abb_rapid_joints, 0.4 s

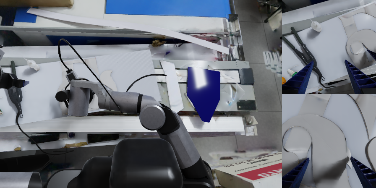R joints -121 -1 80 -57 -90 70 -35, 381 238 21, 37 23 -90, 54 -84 0, 98. L joints -82 110 -56 -83 110 87 97, 385 473 176, 37 -7 -93, -18 -98 0, 78. Camera 147 5 860, 26 -5 -96, -1 -100 5
T_ROB_R: MoveAbsJ [-121.4,-0.6,80.1,-56.7,-89.6,69.5,-35.3], vmax, fine, tool0;
T_ROB_R: g_MoveTo 98.5;
T_ROB_L: MoveAbsJ [-82.2,109.7,-56.3,-83.3,110.3,87.2,96.6], vmax, fine, tool0;
T_ROB_L: g_MoveTo 78.5;

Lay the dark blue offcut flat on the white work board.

T_ROB_R: MoveAbsJ [-122.3,-3.1,79.2,-59.5,-90.8,71.0,-34.5], vmax, fine, tool0;
T_ROB_R: g_MoveTo 99.8;
T_ROB_L: g_MoveTo 79.2;
